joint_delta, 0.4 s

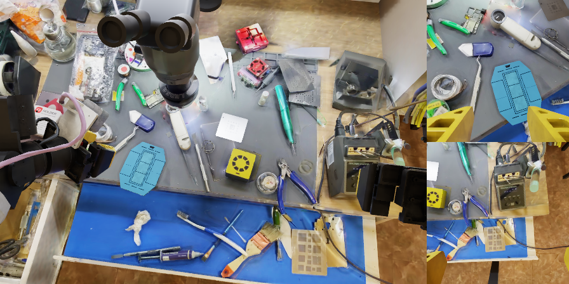R joints -13 77 98 -83 -6 -12, 275 -278 313, 46 -1 -89, 0 -100 0, 94. L joints 10 79 56 -37 26 31, 340 215 154, 53 -36 -77, -49 -87 7, 44. Camera 128 -30 761, 37 5 -93, 12 -99 0

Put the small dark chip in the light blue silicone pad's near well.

L485615444691606603484
